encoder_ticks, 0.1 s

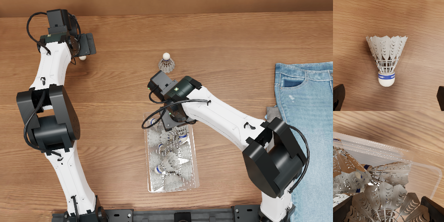R joints 43 114 87 -59 3 25, 292 3 93, 8 0 -100, 29 -96 3, 59. L joints 10 134 108 -34 0 -1, 567 336 89, 51 7 -86, 16 -99 1, 86. Camera 18 42 939, 34 0 -94, -3 -100 -1
2541,3342,3032,1373,2084,2336,59,2158,3567,3280,1661,2049,2037,86

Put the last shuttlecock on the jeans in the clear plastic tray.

2544,3342,3025,1377,2090,2335,56,2161,3571,3283,1656,2049,2039,87
